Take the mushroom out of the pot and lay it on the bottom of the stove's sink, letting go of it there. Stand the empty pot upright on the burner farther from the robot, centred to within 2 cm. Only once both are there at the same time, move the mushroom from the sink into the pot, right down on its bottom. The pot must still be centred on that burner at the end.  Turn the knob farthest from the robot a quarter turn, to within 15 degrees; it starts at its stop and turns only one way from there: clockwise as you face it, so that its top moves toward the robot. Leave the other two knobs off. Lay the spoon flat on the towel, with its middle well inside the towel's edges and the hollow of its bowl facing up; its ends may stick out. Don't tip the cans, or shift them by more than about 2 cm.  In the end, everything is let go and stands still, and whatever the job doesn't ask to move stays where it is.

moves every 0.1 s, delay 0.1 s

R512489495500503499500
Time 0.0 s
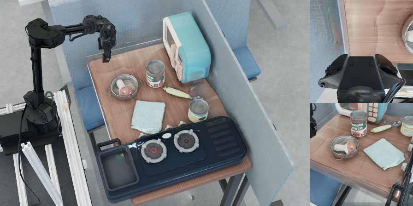C558 R453805493487599504472493596050

R520478489498506499500
R541481478497514499500
R557489468495519498500
R564493462495521498488
R564496460495522499488
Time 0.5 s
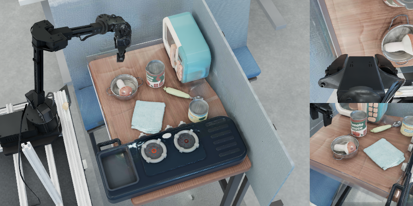C558 R471798486492600505490494599047

R564494461495522498494
R564495461496522498500
R563497461496521499500
R563500461496521499500
R542529470497515500500
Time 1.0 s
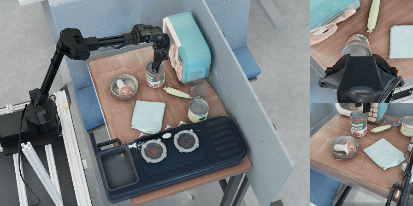C558 R504794470500600502525498597039

R522557479498509501500
R505557491498504503500
R496544497499501504500
R495522500
R496507500
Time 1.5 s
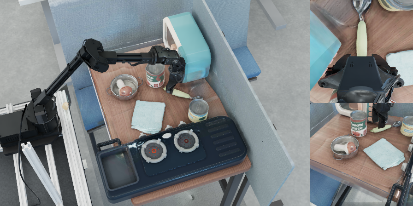C558 R514813462500600500537500593039

R496501501
R496501501
R497501501
R497501501
R497500501
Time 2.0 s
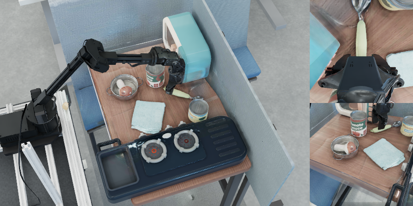C558 R514814461499600500537500593039

hold
hold
hold
R499511501
R499522499500501501500
R499523499
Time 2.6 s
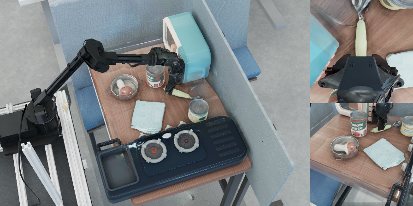C558 R514816462499600500537500593039

R498523500
R499513500
R500506500
R499506500
R499506499
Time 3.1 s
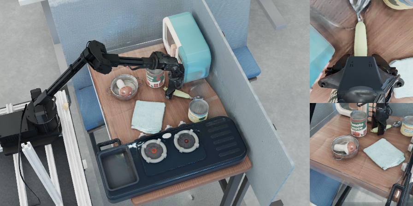C558 R514821461500600500537500593039

R499506500
R499506500
R499505500
R499505500
R499497498499500501471
R499491494499501501471
R498492496500501501483
R499494498500501500488
R500494497500501500488
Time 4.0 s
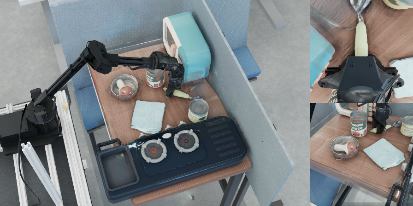C558 R514821461500600500538500593021

R500495497500500500489
R500495498
R500495498
R501496498
R500497499
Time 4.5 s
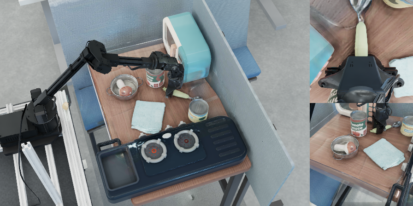C558 R513820461499600500538501593021

R500497500
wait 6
R502487501
R504473501500500498490
R505459501
R504449500
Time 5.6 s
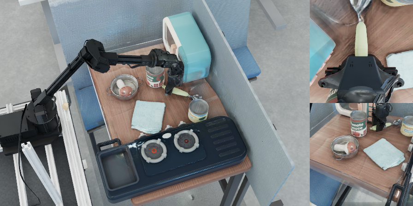C558 R513814461498600499538502593021

R504439500
R504432499
R498435495
R491443489
R476487478
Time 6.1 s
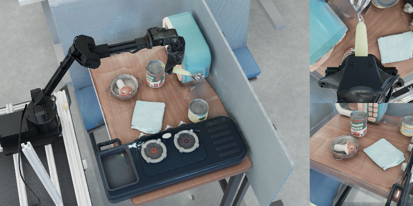C558 R511784462498600500537501593021

R465529470
R457546467
R458546469
R462541470500500499490
R462541471
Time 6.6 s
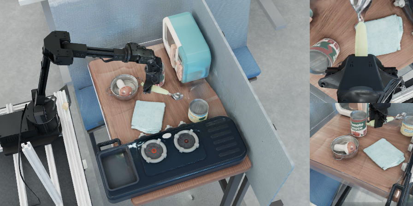C558 R492799449499600500538501593021

R471533477
R480523483
R492511491
R499503496
R502501499
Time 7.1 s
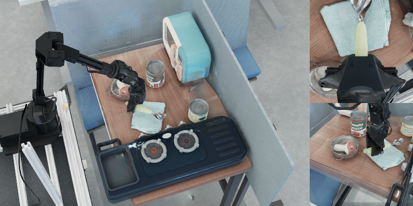C558 R481811440497600499538502592021

R502500499
R502500499
R502501499
hold
hold
hold
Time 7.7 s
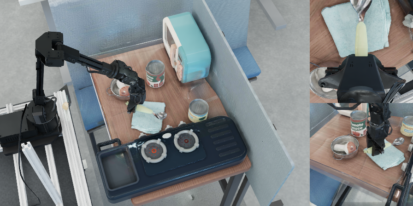C558 R481811440499600499538501593021

R501509500
R502519498
R499520499
R497519500
R498511501
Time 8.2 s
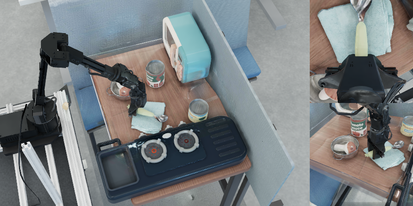C558 R482816440501600499538501593021

R499505500
R499503501500500501514
R499502501500500501513
R499502501500499501509
R500502501
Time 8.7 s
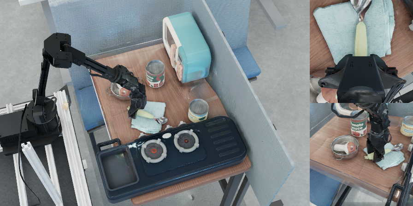C558 R482818440500600499538501593033

hold
hold
hold
hold
hold
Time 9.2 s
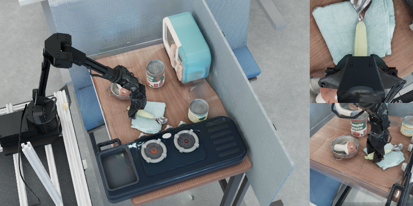C558 R482819440499600499537501593033

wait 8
R502479499500501499500
R504459498
R495454517497514497500
R485459535495527494500
R475478553494534493500
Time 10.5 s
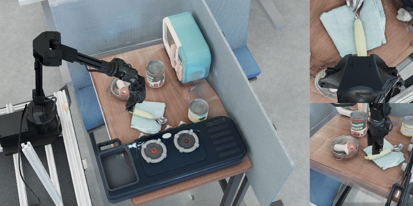C558 R481807442499600497554503584033

R470494565494542491500
R475506553495529493500
R480512537496515496500
R489509517497508499500
R497503506
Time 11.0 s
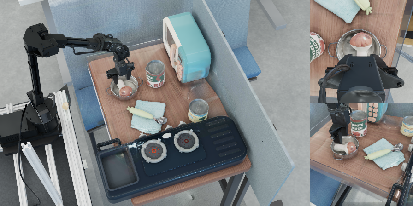C558 R469806465503599487591503542033

R500499502
R501498501
R501498501
R501498501
R501498501
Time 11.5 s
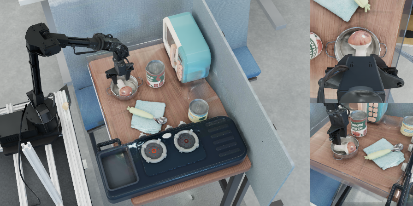C558 R469807466502599487591504541033

R501498501
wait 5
R500512500
R499524500
R498526498
R497523498
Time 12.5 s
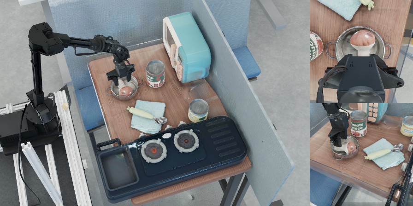C558 R469811466504599487591501541033

R499518499
R498516499
R498510499500500500476
R498505499500499500476
R499502499500499500488
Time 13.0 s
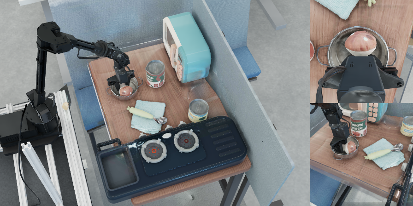C558 R469818466504599487591502541019

R499501499500500501494
R499501499500500501494
R499501499500500501494
hold
R501488501
R503475502501500500490
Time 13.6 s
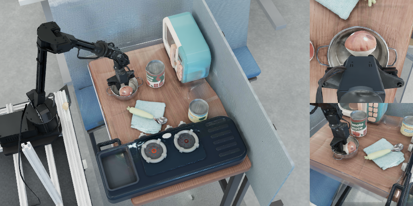C558 R469818466504599487591502541015

R503470501
R504469501502500498504
R500472491501501500500
R498474483500502501490
R500482462501504500490
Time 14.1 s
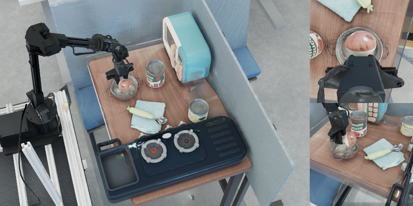C558 R469806465505599486590501543015

R501491442502505499504
R501495431502507499500
R503495429502507498490
R501496429502508499490
R501496428502509499504
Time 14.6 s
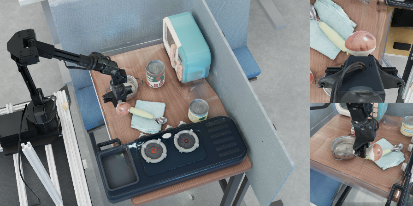C558 R468803436503599486591503542015

R503496427501509498500
R503497426501509498490
R502497428501509499490
R500499429501508499504
R499501445501507499500
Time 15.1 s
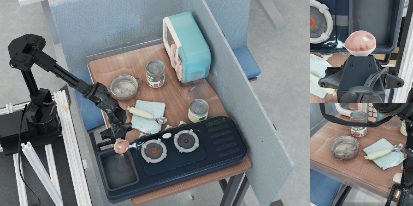C558 R469802401502599487593503536015

R498504460501507499490
R500502480501503499490
R501500492500502499504
R502499498
R502499499500501498490
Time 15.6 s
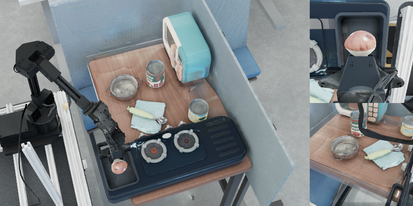C558 R468803388501599487595503531015

R502498498
R502498499500500499504
hold
R501499499500501499490
hold
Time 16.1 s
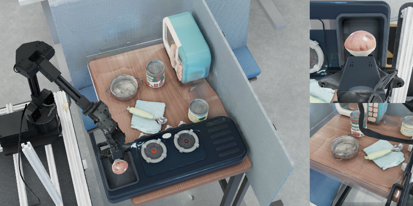C558 R468803388502599487595502530015

R500499499500500500504
hold
hold
R500500500500500500490
R498513502501500501490
